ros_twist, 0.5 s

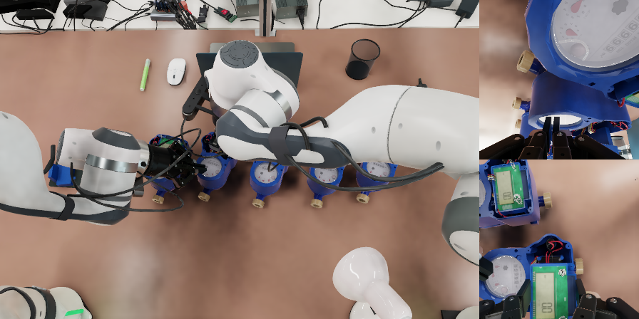R 454 115 144, 6 18 -98, 93 -37 -1, 52. L 372 173 119, 19 -68 -71, 97 26 0, 4. Camera 10 8 957, 42 7 -90, 5 -100 -5

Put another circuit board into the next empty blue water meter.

right_twist: {linear: {x: -0.008, y: 0.005, z: -0.033}, angular: {x: 0.00, y: -0.01, z: 0.00}}
right_gripper: {position: 0.012}
left_twist: {linear: {x: 0.000, y: 0.000, z: 0.000}, angular: {x: 0.00, y: 0.00, z: 0.00}}
left_gripper: {position: 0.004}
